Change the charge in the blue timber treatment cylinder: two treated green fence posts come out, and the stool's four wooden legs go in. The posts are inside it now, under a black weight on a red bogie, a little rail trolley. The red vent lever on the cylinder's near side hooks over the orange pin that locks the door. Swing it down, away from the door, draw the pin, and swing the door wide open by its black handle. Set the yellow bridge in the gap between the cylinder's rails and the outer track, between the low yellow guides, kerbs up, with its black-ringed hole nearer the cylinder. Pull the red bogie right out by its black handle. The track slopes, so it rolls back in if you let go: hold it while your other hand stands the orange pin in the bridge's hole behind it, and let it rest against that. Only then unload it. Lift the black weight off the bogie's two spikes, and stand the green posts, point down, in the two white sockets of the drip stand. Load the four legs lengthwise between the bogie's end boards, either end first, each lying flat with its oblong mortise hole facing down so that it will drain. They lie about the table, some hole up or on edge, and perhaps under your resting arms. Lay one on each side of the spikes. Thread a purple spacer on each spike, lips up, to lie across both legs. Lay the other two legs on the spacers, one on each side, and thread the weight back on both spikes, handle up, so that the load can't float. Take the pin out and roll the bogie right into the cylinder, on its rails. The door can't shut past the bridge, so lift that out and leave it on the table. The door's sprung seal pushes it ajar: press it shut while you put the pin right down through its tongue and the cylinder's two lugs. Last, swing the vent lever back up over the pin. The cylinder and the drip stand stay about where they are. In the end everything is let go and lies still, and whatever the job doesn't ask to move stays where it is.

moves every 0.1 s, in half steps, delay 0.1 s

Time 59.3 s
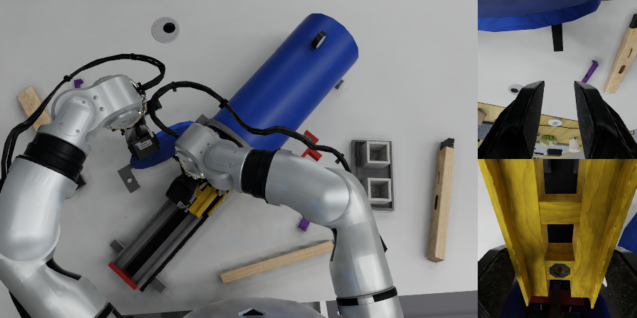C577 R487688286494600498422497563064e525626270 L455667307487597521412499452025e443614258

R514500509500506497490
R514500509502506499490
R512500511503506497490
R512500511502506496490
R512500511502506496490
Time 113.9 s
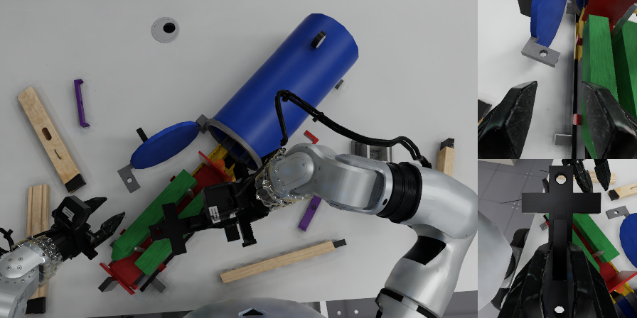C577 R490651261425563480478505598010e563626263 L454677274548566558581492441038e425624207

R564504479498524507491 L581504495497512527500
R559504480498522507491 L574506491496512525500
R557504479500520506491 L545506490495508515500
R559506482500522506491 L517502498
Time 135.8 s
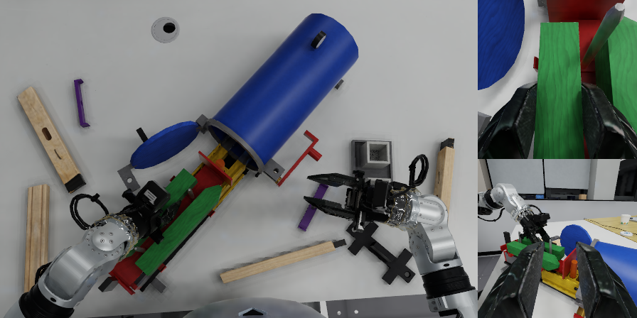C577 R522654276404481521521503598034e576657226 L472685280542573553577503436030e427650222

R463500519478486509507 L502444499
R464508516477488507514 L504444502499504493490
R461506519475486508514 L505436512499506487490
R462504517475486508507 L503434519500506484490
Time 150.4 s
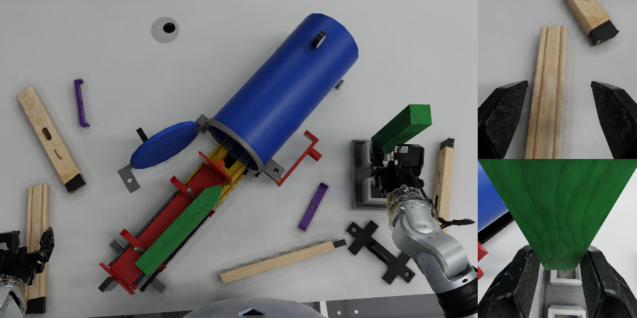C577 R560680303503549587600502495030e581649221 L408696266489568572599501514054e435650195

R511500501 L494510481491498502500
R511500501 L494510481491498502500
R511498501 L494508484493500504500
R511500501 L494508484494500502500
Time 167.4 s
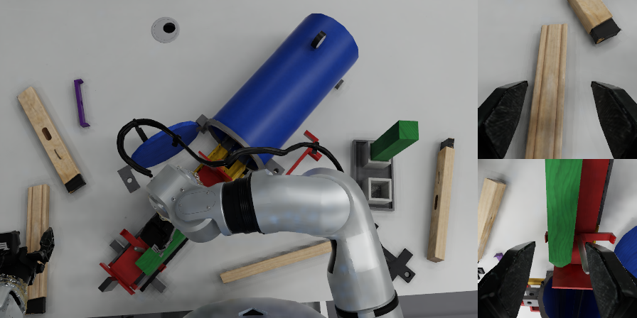C577 R482674268495600498424498565043e521614267 L408696266489569572599501514054e435651195

L493508483493498501500
L493508483494498502500
R501518502 L493508483494498502500
R503534503500502500500 L494506484494498502500
R504542505 L494508484491498502500
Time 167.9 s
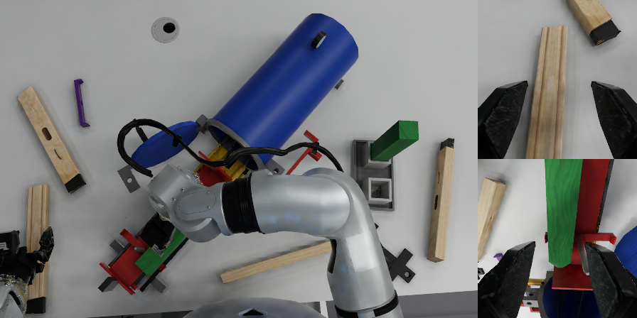C577 R482677268495600498425498566043e521615267 L408696266489568572599501514054e435651195

R503536503502502499500 L495508483491498502500
R500528503 L494508481491500502500
R500524500 L494506484494500502500
R500522500 L494506484494500502500
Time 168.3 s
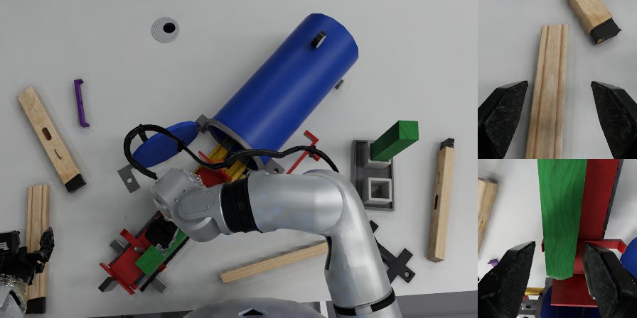C577 R482682269495600498425497566043e521618268 L408696266489569572599501514054e435650195

R502522499 L493506483494498502500
R502522499 L493508483494498502500
R502520499 L493508483494498502500
R499516498 L493508483494498502500
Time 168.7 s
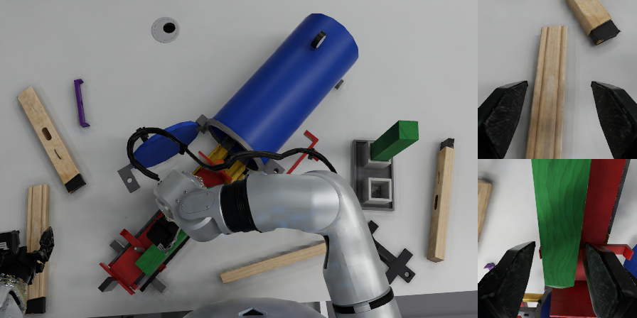C577 R482685269495600499426497567043e520620268 L408696266489568572599501514054e435650195

R499510498 L494508481493498501500
R500508497 L494508481491498502500
R500506497498500501472 L494506487494498502500
R502506496498500501472 L495504488
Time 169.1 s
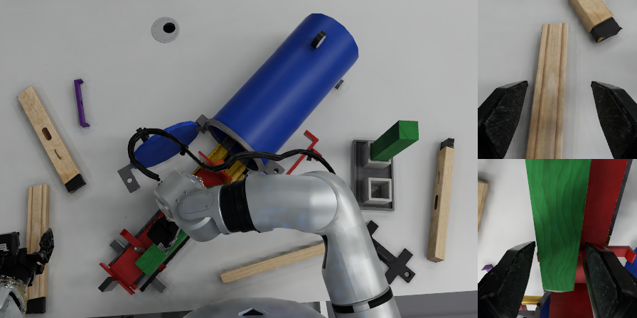C577 R482686269495600499426497567030e520621268 L408697265489569571599501514054e435650194

R502504496500500500485 L496504490
R502504496500500500486 L496504490
R500504497497500500486 L496504490
R500504497 L496504490
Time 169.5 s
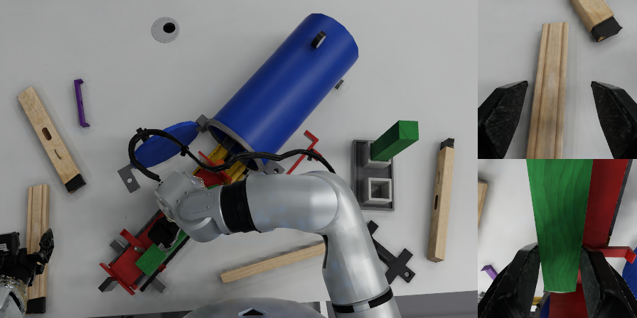C577 R482686269495600499426497567030e520621268 L408697265489569571599501514054e435650194

R500504497 L496504490
R500504494 L498504491
R500504494 L498502494
R502504496 L497500497
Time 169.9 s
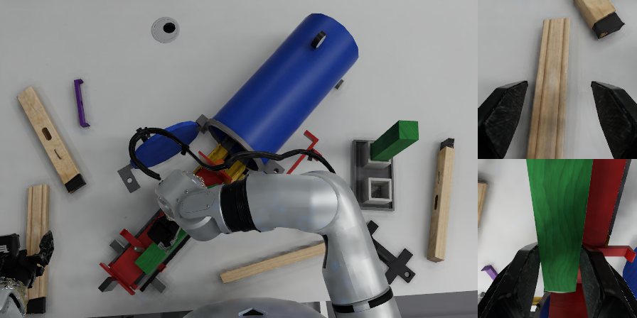C577 R482686269495600499426497567030e521621268 L408697264488570570599502515054e435650194

R502504496
R500504494
R500504494
R502504496
R502504496
R500504494
R500504494
R502504496
R502504496
R500504494
R502504496
R500504494
R500504494
R502504496
R502504496
R502504496
R500504494
R500504494
R502504496
R500504494
R502504496
R502470496
R502438496
R499420493497500505490
R500426484492502509490
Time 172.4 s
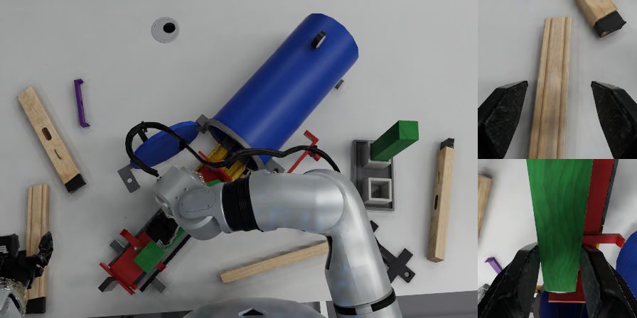C577 R482677270494600500426495567030e523617268 L408697264488570570599502515054e435650194

R497450473487504522490
R495468467485506532490
R494476463483510539490
R492474464485510540490
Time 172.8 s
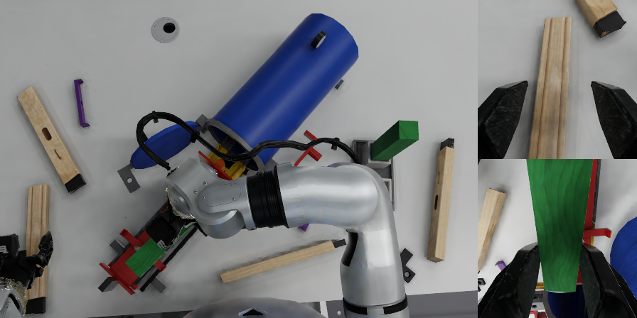C577 R482671267478597494431489572030e531615269 L408697264488570570599502515054e435650194

R492468467486512542490
R492464473489514542490
R494460478490516540490
R495458483492516542490
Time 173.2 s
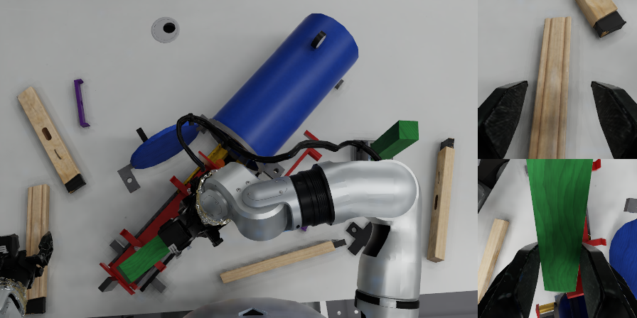C577 R482666263455589490444480580030e542620271 L408697264488570570599502515054e435650194

R498456489492518542490
R501456492493518541490
R503456497495520539490
R504456502495522539490
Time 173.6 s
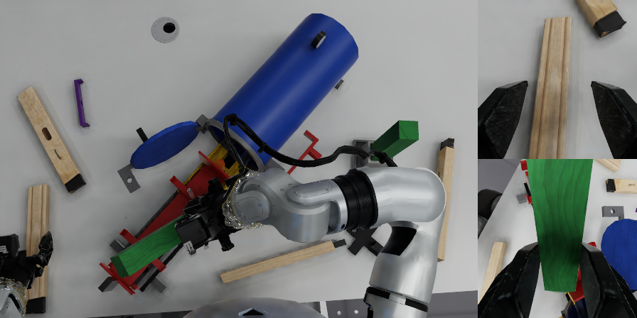C577 R482660263434575494462473588030e552627269 L408697264488570570599502515054e435650194

R507458508496524538490
R509458511499524538490
R515460514499524538490
R516462515499526538490
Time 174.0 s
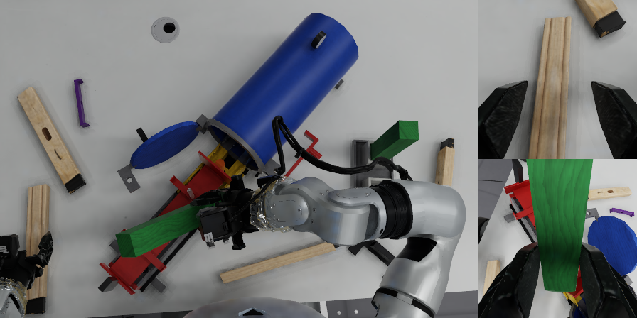C577 R485655266420559506484469594030e562634264 L408697264488570570599502515054e435650194

R519464518501526537490
R520466520499528535490
R524468524501530534490
R527472524501530534490
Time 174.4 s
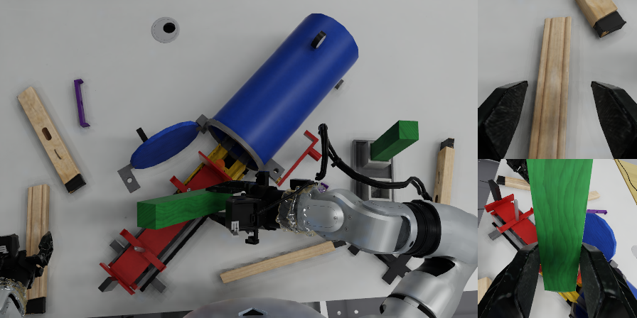C577 R489652271413543522510471595030e570640256 L408697264488570570599502515054e435650194

R534476529502530533490
R536478529504532531490
R542480532508534530490
R543482531508534530490e530514428
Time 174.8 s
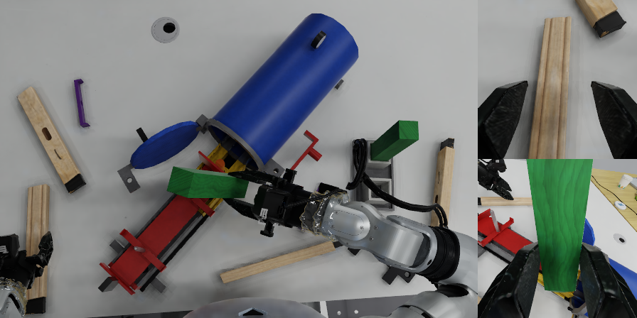C577 R496651277413529540535477591030e577645244 L408697264488570570599502515054e435650194

R549486531508536527490e526510427
R552488529508536527490
R555494526507536526490
R561498527510538523490
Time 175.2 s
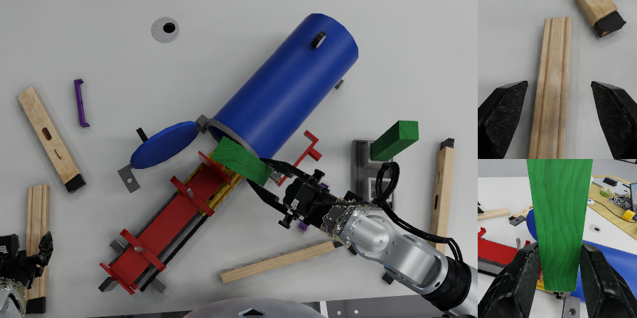C577 R506653283423518561559484579030e580649231 L408697264488570570599502515054e435650194

R565500525509538522490
R568504523507540520490e498510435
R570508516509538519490
R572512512507538517490
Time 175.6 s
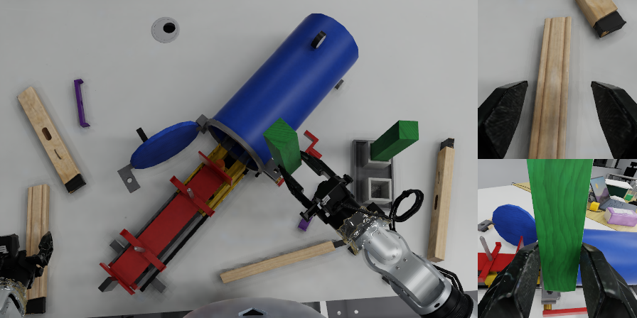C577 R518657288440509579579490561030e580651219 L408697264488570570599502515054e435650194

R549504505508526512490
R549504502506524510490
R557510498505528512490
R551512498504526510490
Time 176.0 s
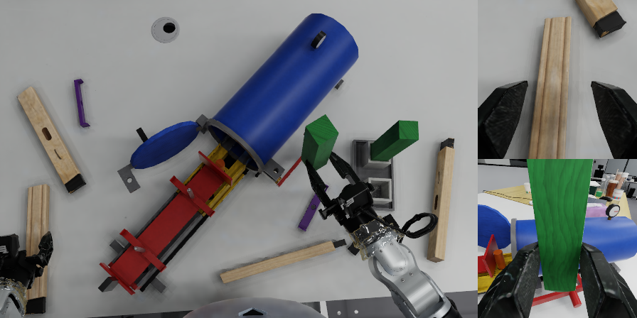C577 R529661290456505590589495545030e578653211 L408697264488570570599502515054e435650194

R551510495505526509490
R559514491505528509490
R553512491505526509490e488498468
R556510488505526509490e488496471
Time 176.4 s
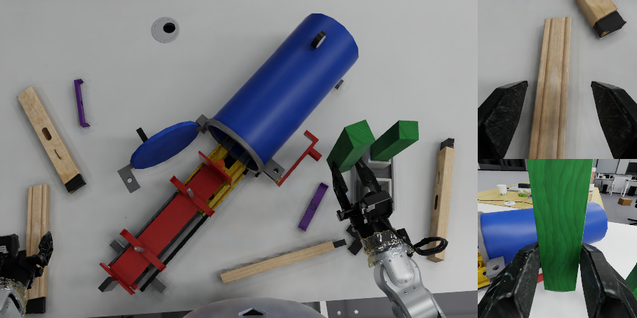C577 R540665290473503596596498527030e574654204 L408697264488570570599502515054e435650194

R559514482504528507490
R558516481502528509490
R555508481504526505490
R551504479504524505490
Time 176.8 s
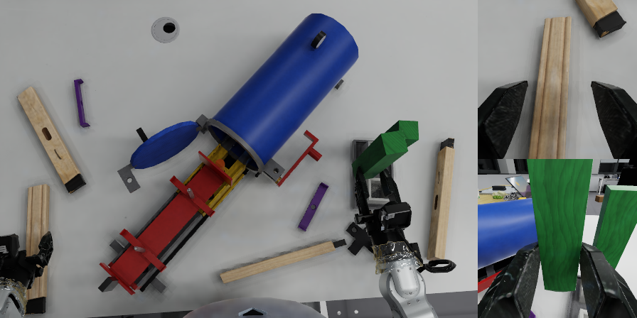C577 R551668289489501599599500511030e572655199 L408697264488570570599502515054e435650194

R545504479504522505490
R538502483504518505490
R523500487503512503490
R514504488503508503490
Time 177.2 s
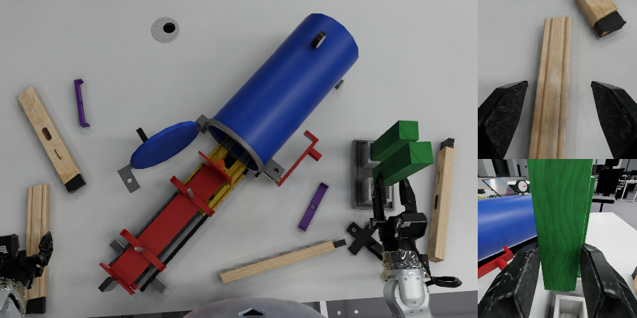C577 R559670287501500600600501499030e569655196 L408697264488570570599502515054e435650194

R506508489
R504512489
R498512491500502503490
R499510493
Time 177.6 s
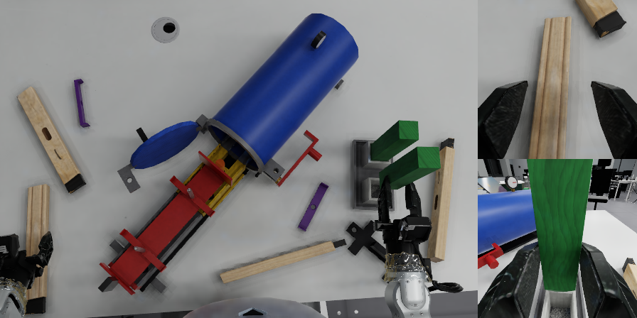C577 R562673286504500600600501496030e568656196 L408697264488570570599502515054e435650194

R499508493
R501510492503502503490
R496504493
R492498494
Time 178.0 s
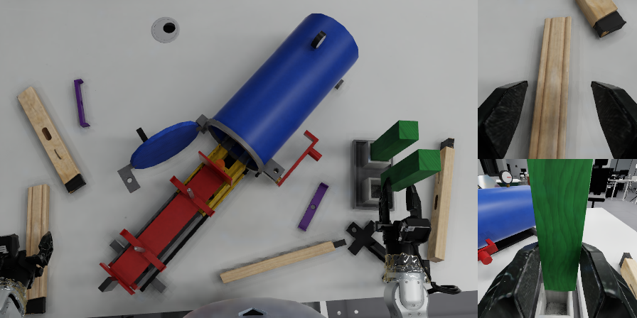C577 R563675286507500600600501493030e567657196 L408697264488570570599502515054e435650194

R489494494
R490494495
R492494494
R492494494
R492494494
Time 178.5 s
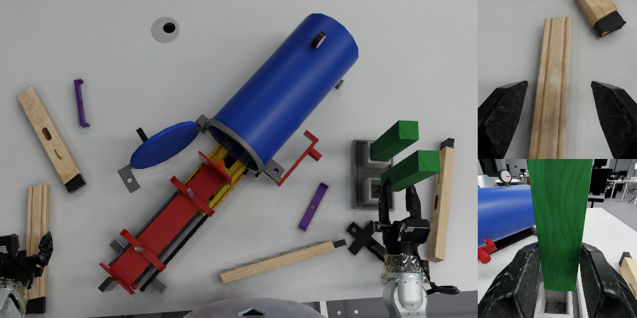C577 R563675286507500600600501493030e567658196 L408697264488570570599502515054e435650194

R490494495
R492494494
R492494494
R492494494
R490494495
R492494494
R492494494
R492494494
R490494495
R492494494
R492494494
R492494494
R490494495
R490494495
R492494494
R492494494
R492494494
R492494494
R492494494
R492494497
R492494497
R493496495
R489498491
R488500486
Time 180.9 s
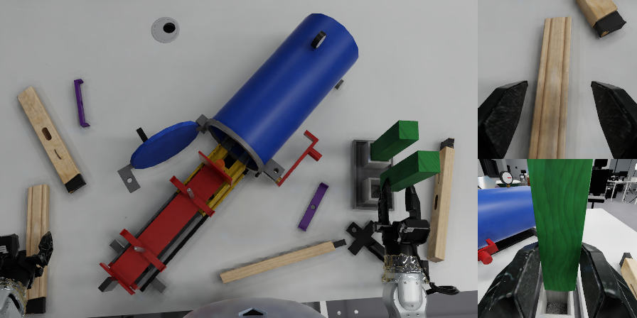C577 R562675285507500600600501493030e567658196 L408697264488570570599502515054e435650194

R485502483
R487498488
R491498492
R493496495
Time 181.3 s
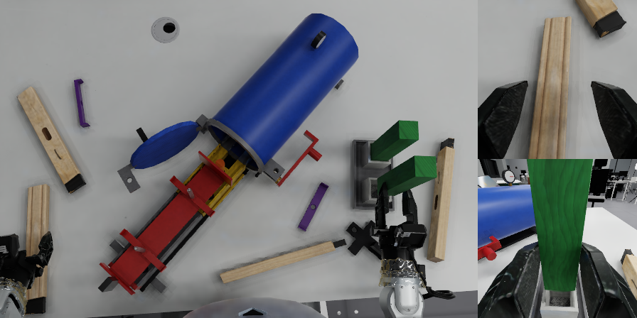C577 R561676284506500600600501494030e566658195 L408697264488570570599502515054e435650194

R493496495
R493498495
R493498495
R493496495
R493496495
R493496495
R493496495
R493498495
R496498498
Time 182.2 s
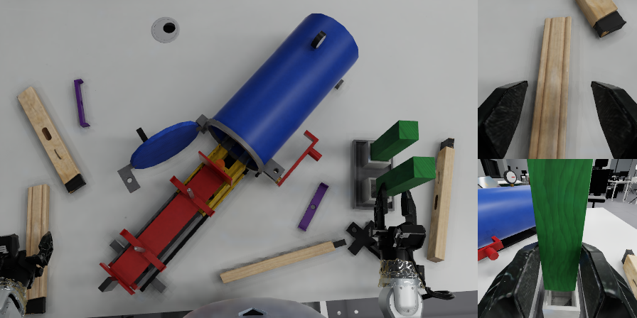C577 R561676284506499600600502494030e566658195 L408697264488570570599502515054e435650194

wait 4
R503500500500502500490
R505504503
R505516503
R504530502
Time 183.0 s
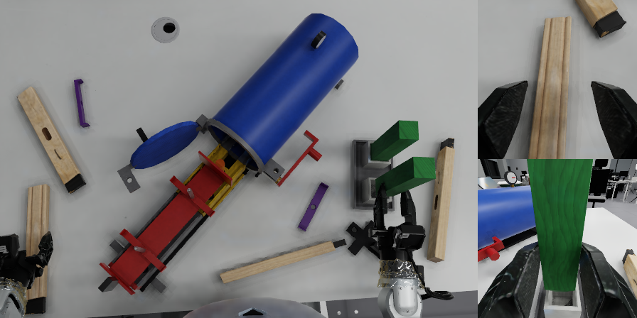C577 R561676284507499600600502493030e565658195 L408697264488570570599502515054e435650194

R502536499
R502538499
R500534500
R499530498
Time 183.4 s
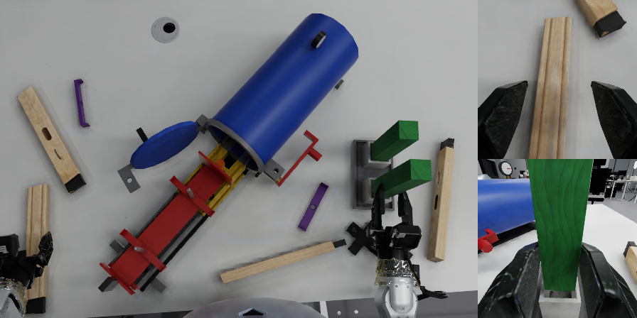C577 R562682284507499600600502493030e563661196 L408697264488570570599502515054e435650194

R499526498
R499518498
R499516498
R499516498
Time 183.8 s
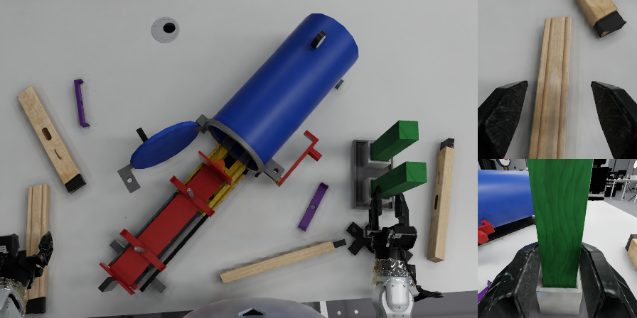C577 R562685284507499600600502493030e562663198 L408697264488570570599502515054e435650194

R499520498
R499520498
R499514498
R499508498
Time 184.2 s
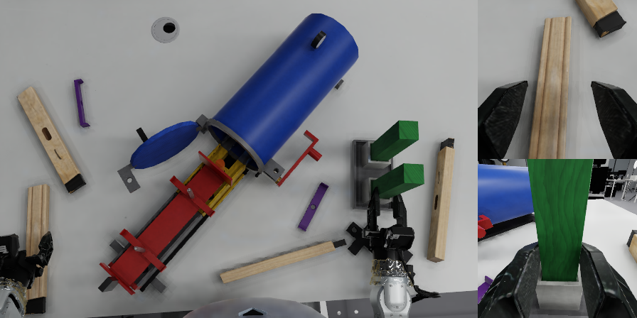C577 R562688284507499600600502493030e561664198 L408697264488570570599502515054e435650194

R497504500
R497504500
R497504500
R497504500
R497504500
R500504500
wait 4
R500502500499500498514
R500502500499500498514
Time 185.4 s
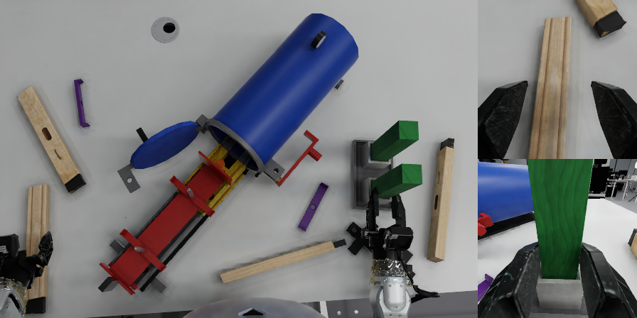C577 R561688284507499600600502493033e561664199 L408697264488570570599502515054e435650194

R500500500499500498510
hold
hold
hold
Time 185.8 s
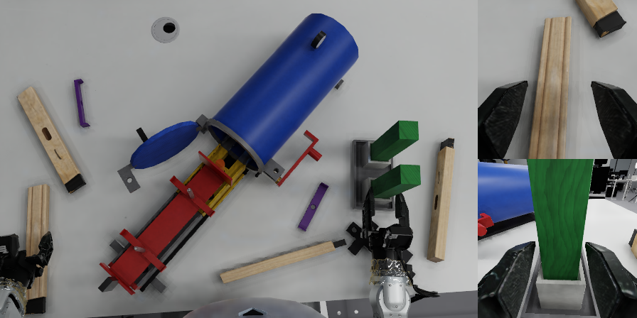C577 R561688284507499600600502493043e561664198 L408697264488570570599502515054e435650194

hold
R499502469 L492518518500506500500
R500500439 L484534536499512498500
R498496446 L484534530497510500500
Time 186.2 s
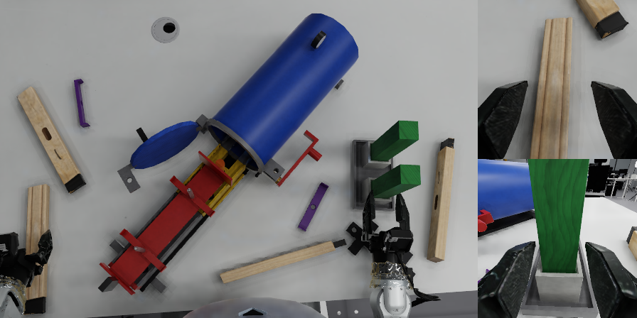C577 R562689279507501600600501493043e560663196 L406699268490570571599502512054e434651197

R484476458 L492540521496504501500
R477466462 L499538523
R479470468 L501530523
R480468486 L501520507
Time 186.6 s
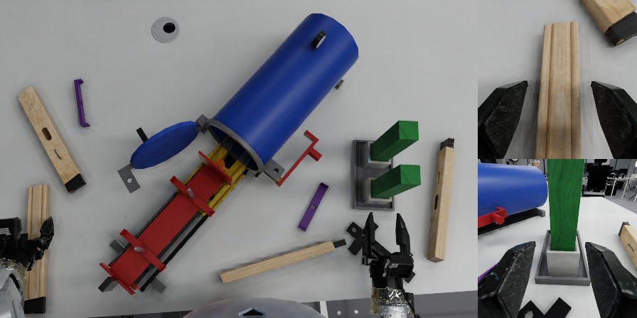C577 R559685272506500600600500494043e559658189 L405705272491570570599502511054e433654203

R481468493 L501510502
R479470494 L503502503
R483476496 L503500503
R486482496 L503500503
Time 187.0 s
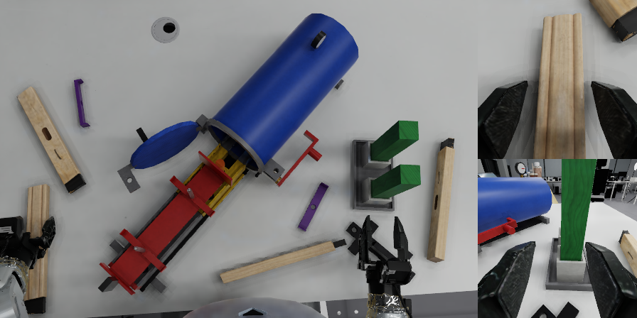C577 R556679271507499600600501493043e559655187 L405706272491571570599503511054e433655204

R489486496 L504500505
R489488496 L504500505
R489488496 L503500503
R488488495 L503500503
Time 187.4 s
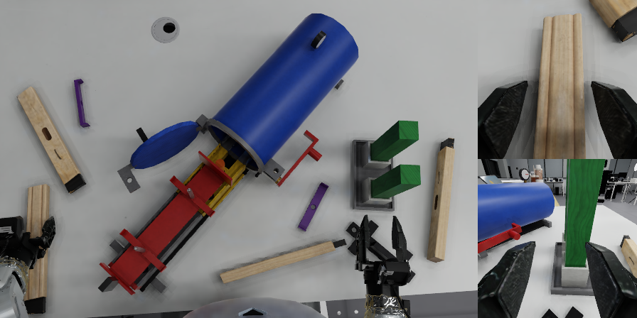C577 R555677270507499600600501493043e558653185 L405706272491571570599503511054e433655204

R490492495 L503500503
R495496497 L503500503500502500466
L503500503500502500466
R497504497 L503500503500502500479
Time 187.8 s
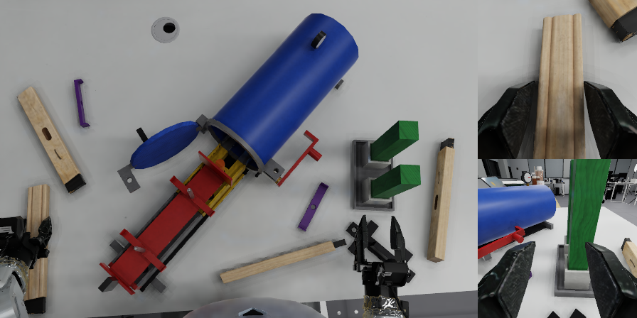C577 R554675270506499600600501494043e558652185 L405706272491571570599502511035e433655204

R499504496 L503500503500502500486
R499504496 L503500503500502500486
R500504497 L501500502500500500486
R500504497
R500504497
R500504497
R500504497
R500504497
R499502498
R499502498
hold
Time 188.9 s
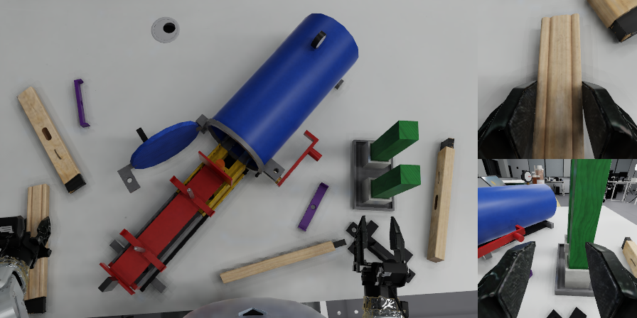C577 R553676270506499600600501494043e558652184 L405706272491571570599502510035e433655204

hold
hold
L501500502500500500514
L501500502500500500508
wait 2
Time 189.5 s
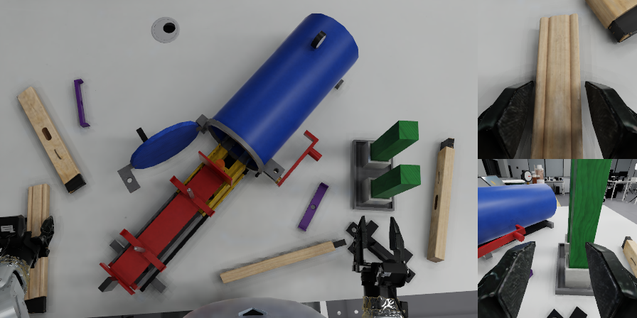C577 R553676270506499600600501494043e558652184 L405706272492571570599502510043e433655204

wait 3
L498500494
L499500487
L500500484
L500496484
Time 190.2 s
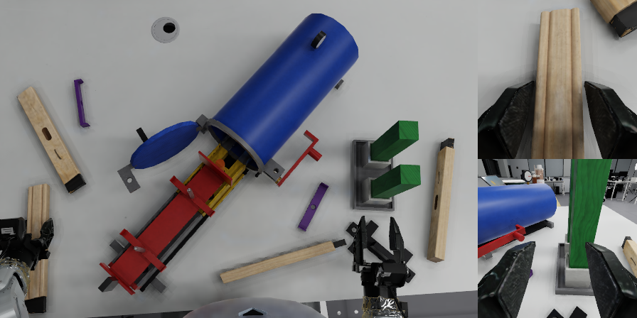C577 R553676270506499600600501494043e558652184 L405706270491572569599503510043e433654203

L499496490
L500496497
hold
L499496498502500499478
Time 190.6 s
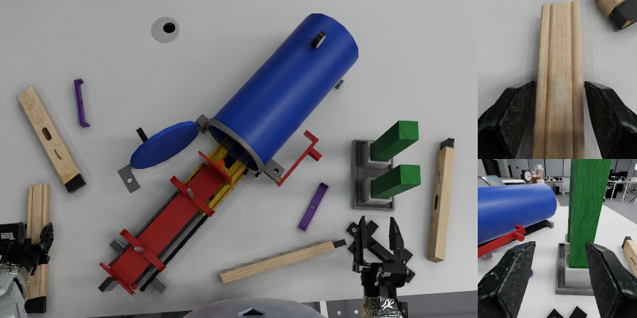C577 R553676270506499600600501494043e558652184 L405706269491572569599503510043e433654202

L499496498500500500478
L499498498500500500486
L499498498500500500486
L497498500502500499486
